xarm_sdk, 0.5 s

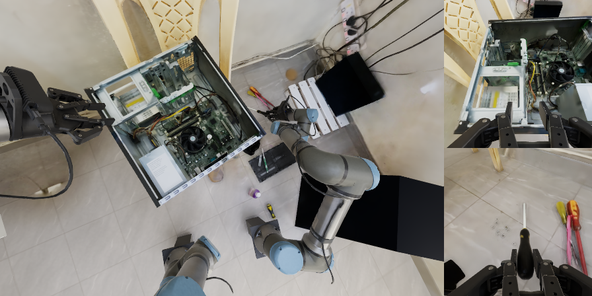R 723 -468 120, 42 47 -78, 74 -67 0, 27. L 616 269 724, 25 -59 -77, -92 -39 0, 44. Camera 409 47 1180, 13 -14 -98, -20 -97 12
right.set_servo_cartesian([723.1, -468.5, 120.1, -179.7, -38.9, 48.0])
right.set_gripper_position(264)
left.set_servo_cartesian([616.3, 268.6, 724.2, -179.9, -40.0, -67.1])
left.set_gripper_position(429)

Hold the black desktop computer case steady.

right.set_servo_cartesian([701.5, -493.6, 44.0, -179.9, -31.8, 48.0])
right.set_gripper_position(0)
left.set_servo_cartesian([616.3, 268.6, 724.1, -179.9, -40.0, -67.1])
left.set_gripper_position(425)
